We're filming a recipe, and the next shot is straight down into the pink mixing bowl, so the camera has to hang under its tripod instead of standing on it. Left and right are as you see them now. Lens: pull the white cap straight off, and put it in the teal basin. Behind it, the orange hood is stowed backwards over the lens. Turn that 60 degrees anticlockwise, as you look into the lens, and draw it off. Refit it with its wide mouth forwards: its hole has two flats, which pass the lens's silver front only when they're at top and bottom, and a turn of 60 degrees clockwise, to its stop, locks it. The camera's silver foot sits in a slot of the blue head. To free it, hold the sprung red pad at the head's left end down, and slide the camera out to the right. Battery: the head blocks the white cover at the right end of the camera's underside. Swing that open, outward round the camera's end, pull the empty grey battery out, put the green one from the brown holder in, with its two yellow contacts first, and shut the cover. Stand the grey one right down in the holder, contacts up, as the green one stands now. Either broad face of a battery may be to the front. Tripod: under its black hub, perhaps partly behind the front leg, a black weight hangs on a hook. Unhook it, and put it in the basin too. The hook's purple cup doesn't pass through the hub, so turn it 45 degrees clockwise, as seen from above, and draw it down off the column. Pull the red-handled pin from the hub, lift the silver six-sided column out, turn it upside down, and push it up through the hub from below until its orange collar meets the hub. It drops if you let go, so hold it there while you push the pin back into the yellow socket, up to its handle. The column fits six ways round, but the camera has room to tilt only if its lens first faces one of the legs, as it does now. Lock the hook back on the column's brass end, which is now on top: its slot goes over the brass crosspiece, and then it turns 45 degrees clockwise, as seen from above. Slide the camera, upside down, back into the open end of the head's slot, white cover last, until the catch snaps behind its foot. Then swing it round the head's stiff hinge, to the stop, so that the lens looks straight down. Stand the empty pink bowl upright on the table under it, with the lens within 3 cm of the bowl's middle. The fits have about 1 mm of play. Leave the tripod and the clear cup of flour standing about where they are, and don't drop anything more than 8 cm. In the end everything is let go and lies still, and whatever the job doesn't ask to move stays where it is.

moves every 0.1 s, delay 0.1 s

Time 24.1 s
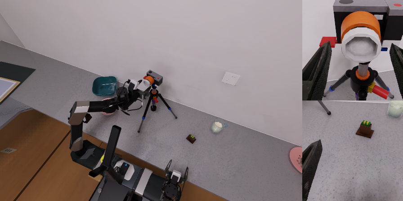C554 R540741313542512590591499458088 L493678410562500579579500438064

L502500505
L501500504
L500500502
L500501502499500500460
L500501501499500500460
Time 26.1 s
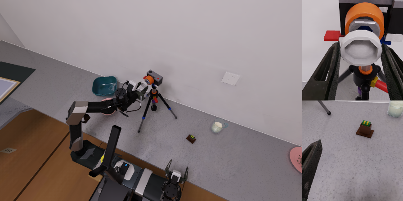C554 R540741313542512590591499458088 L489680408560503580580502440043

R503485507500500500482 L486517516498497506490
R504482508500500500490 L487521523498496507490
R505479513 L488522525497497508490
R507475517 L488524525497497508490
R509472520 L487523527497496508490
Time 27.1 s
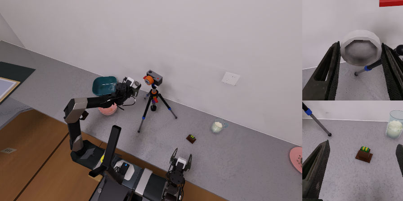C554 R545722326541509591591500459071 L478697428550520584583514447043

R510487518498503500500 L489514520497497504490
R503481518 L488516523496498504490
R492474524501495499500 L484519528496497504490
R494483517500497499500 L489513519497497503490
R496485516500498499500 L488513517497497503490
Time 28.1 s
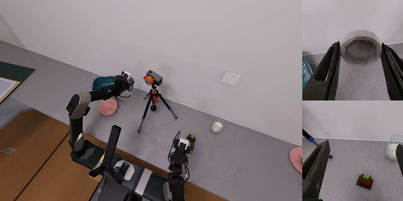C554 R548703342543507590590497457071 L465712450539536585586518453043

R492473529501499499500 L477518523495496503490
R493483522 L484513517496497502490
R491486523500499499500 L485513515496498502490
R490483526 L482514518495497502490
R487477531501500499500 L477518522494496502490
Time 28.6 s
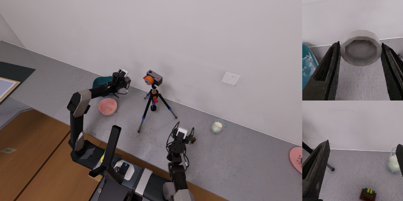C554 R546692353545504589590497456071 L455720460533545583588518456043

R490486523 L485513515496498502490
R487489524500499500500 L483512514496497501490
R485486526501500499500 L480514516495497501490
R481481531 L474517520494496502490
R485490523 L482513514496497501490
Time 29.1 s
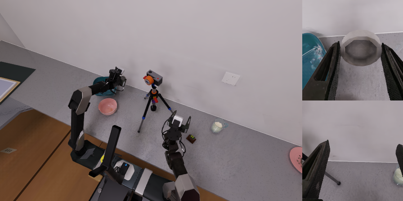C554 R541684364546501589589497454071 L446727467528552581589517459043

R484491523 L482512512496497500490
R481489526500501500500 L478514513495497500490
R476486531 L471517517494496501490
R480494524 L480513512496497501490
R478496522500499499500 L481512511496497500490
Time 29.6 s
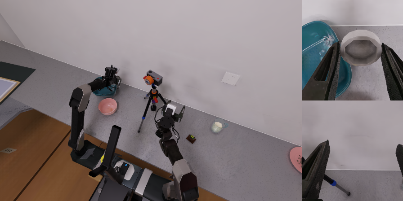C554 R534677375547500588588498453071 L435734475522559578592515463043

R475494523 L478513512495497499490
R469492527501500500500 L470515515494496500490
R477497521 L479512511495497500490
R475500519 L481511512495497500490
R471499520500500501500 L479512515495496499490
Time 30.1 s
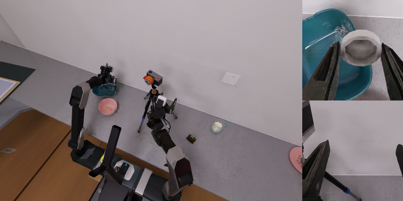C554 R523674385548500588588497452071 L424740481518566573594511467043

R465496522 L473515519494495499490
R473501517 L481512513495497499490
R472504515499500500500 L481512512495496499490
R468504514 L478513512494496498490
R460503517 L472514515494495498490
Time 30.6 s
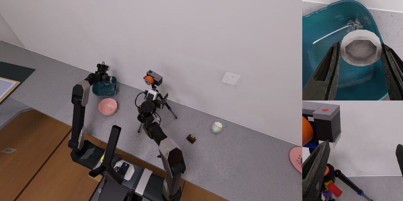C554 R511672393549499587587500451071 L412747488514573567596507473043

R470506513 L479512511496496499490
R470507512499500501500 L481512509496496499490
R471506511 L480512507495496498490
R469505510501501501500 L478509508496496498490
R474508509 L482510507497497498490
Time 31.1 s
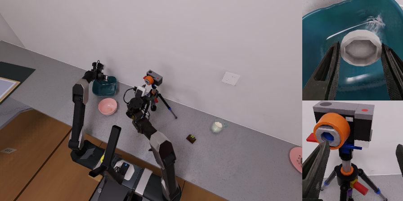C554 R499673398550500586586501450071 L402753493511578562598503479043

R481507512500502499500 L491506504
R489504513500504499500 L496503502499499499490
R493504513501504500500 L498501501
R494505512 L499501501
R496505510500503500500 L499502500499500500490
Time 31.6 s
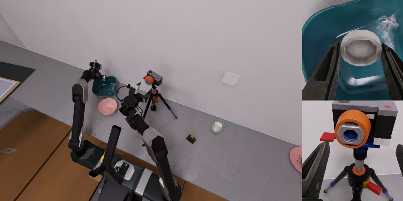C554 R492675403554499584584501446071 L397755495510579560598501482043

R498503508500503499500 L499501500
R498502506
R500503506501502500500
R502501507501503500500 L502500500
R502502506 L502500500
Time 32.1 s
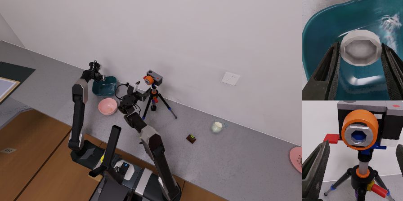C554 R491675406557498582582501443071 L396755495510579560598501483043

R500502504 L502500499
L502500499
hold
hold
hold
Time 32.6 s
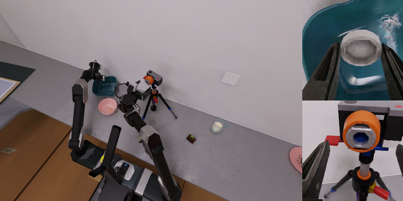C554 R491676407558498582582501442071 L396756495510580560598501483043

R505503507500503500500 L501513500497500500490
R510505513500504500500 L502527500495500500490
R510506516500504499500 L502538500494500501490
R507506515 L502541499493501501490
R505504512 L502536499494501501490
R505503509 L502528500496500501490
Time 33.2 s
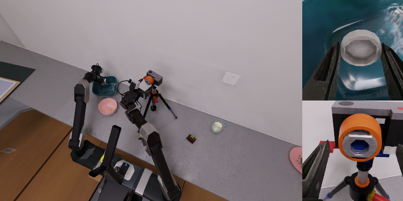C554 R495677412562497578578500438071 L396769494509584553598500483043

R505501507 L502522500
R504500506 L503518500498501500490
R503500505 L502515499
R502500503 L501511500
R502500502 L501508500
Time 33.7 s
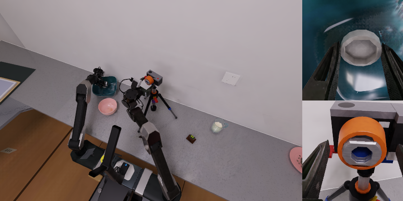C554 R497677415562497578578500438071 L396778494509586550598500482043

R501499502 L501507500
R501499502 L501509499
R501500502 L502509499
L502506500
L502504500
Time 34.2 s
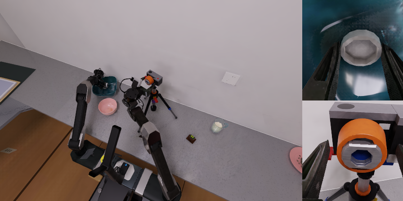C554 R498677416562497578578500438071 L396781494509586550598500482043

L502505500
R500500501500500500460 L502504500
R500500501500500500460 L502502500
R500500500500500500460
R500500500500500500460
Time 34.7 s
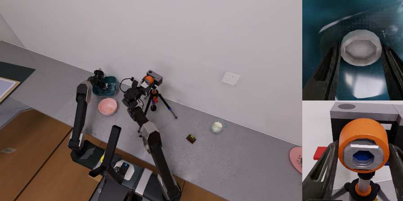C554 R498677416562497578578500438051 L396782494509586550598500482043

R501499500500500501460
R501499500500500501460
hold
hold
hold
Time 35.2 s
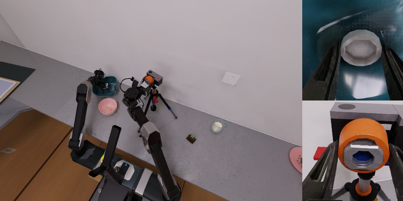C554 R498677416562498578578500438051 L397782494509586550598500482043

hold
hold
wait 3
L500500500499499500514
L500500500499499500513
L500500500500500500511
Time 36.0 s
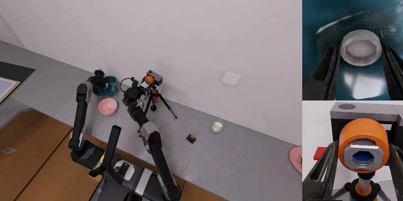C554 R498677416562498578578501438051 L397783494509586549598500482049

hold
hold
hold
hold
R500500500487501483490
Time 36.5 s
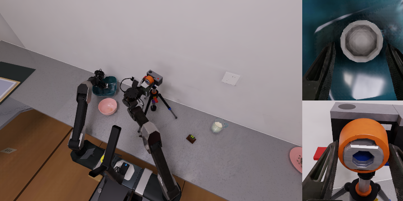C554 R498677416562498578578501438051 L397783494509587549598500482055

R500500500475501467490
R499501500472501463490
R499500499471502462490
R499500499475501467490 L499484501502500500500
R498501500479501472490 L498469501504500500500
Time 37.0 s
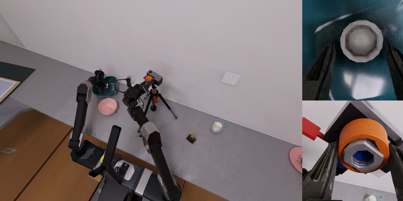C554 R498677416562497578557433452051 L397783494509587549598500482055

R499500500481501475490 L497460503506500500500
R499500500490500488490 L498458503507499499500
R499500499498500497490 L499462501506499499500
L498466500505500500500
L498471500504500500500
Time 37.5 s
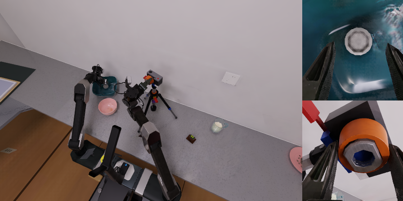C554 R498677416562497578536412468051 L397766494510582556598500482055

L498482500
R498500498 L497486500502499500500
R498500498 L497487500
R497500497 L497486500502500500500
R497500497 L497486501
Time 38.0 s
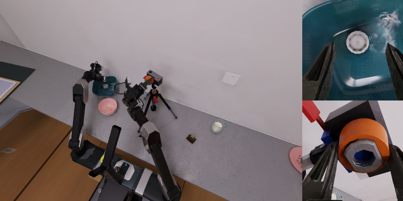C554 R498677416563497578535412468051 L398757494511580559598500482055

R497500498 L497489500502499499500
R495500496 L498494500
R494499494 L498498500
R493499493 L498500500
R494499494 L498500500
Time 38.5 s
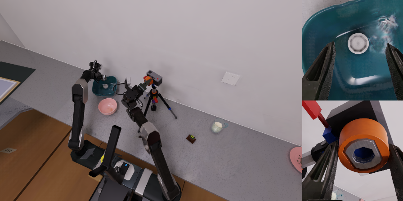C554 R497677414563497578535412468051 L397754494511579561598501482055

R495499496 L498500500
R497498497 L498499501
R498498497 L498500501
R498498497
R498498498
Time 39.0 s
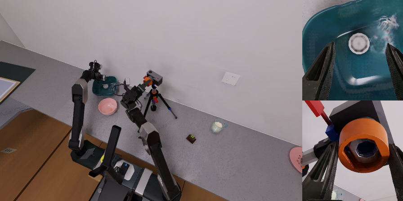C554 R496677414563497578535412469051 L397754494510579561598501482055

R498497498
R499498499
hold
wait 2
R494499493 L515494498501503497516
R488499487 L529489497503507493516
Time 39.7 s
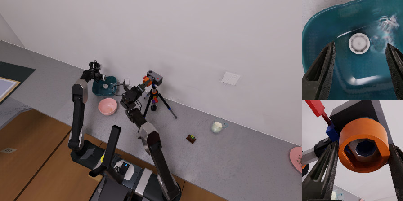C554 R495677413563497578535412469051 L397754494511579561598500482058

R489499490 L523490498503505494509
R490499494501496499490 L526488496503505494500
R490497494501494498490 L531486494503507492500
R489495492502493498490 L538483492504509491500
R489492493503491497490 L538480491504509490500
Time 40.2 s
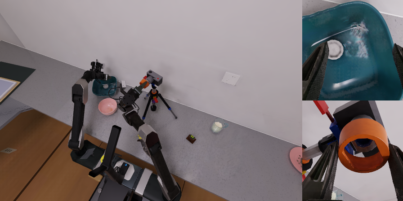C554 R490676409559495581535412469051 L409749493527573562595488472070

R490492496503489496490 L536481489503509490500
R491492497503489496490 L535481488503508491500
R496494497502493498490 L523488492502505495500
R496495496503493498490 L523487490502506495500
R493494496503490497490 L528485488502508492500
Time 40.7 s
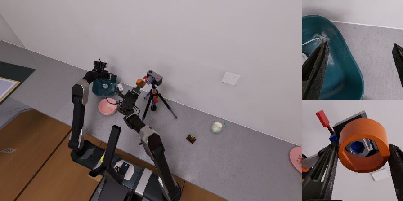C554 R485673407544488589534411471051 L423741489545565561589476460070

R491495495503489496490 L534481484502510490500
R496495495502493498490 L523486489502506494500
R498496498502493498490 L521487488502506495500
R497497500502490497490 L526485484501508493500
R498498501502489496490 L532481480501510492500
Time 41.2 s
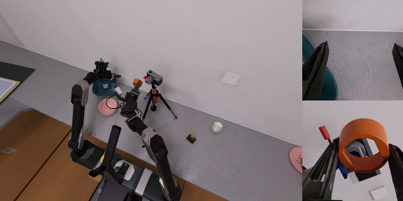C554 R481671406528482594534410473051 L434735483560557556579466449070

R502498501501494498490 L521486487502506495500
R502499501501494498490 L519486486502506495500
R499500502501490497490 L523484481501509493500
R499501503500489497490 L529480476501511491500
R503499502500494499490 L519486484501506495500
